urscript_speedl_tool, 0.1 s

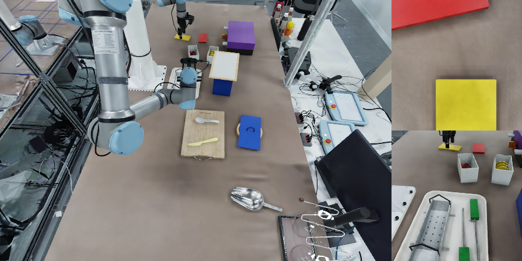R -33 818 928, -2 71 70, 100 1 2, 45. L -108 975 1665, 0 100 0, -29 0 -96, 87. Camera 994, 1 82 57, 100 -1 0

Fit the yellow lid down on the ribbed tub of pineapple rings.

speedl(in_tool([0.000, 0.000, 0.000, 0.00, 0.00, 0.00]), a=5) # right
rq_move(124) # right
speedl(in_tool([0.000, 0.001, 0.010, 0.00, 0.00, 0.00]), a=5) # left
rq_move(1) # left
